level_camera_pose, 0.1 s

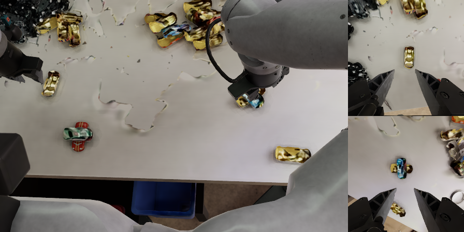R 55 776 375, 8 100 4, 83 -9 56, 38. L -466 795 445, 3 100 2, 98 -3 -18, 47. Camera 864, -15 91 39, 99 16 0
R514694344508600504583491556038 L384699361503600502598497482047

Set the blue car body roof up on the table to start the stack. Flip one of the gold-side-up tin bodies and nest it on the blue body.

R507700350514599495579492561037 L387702362500600500598500481046
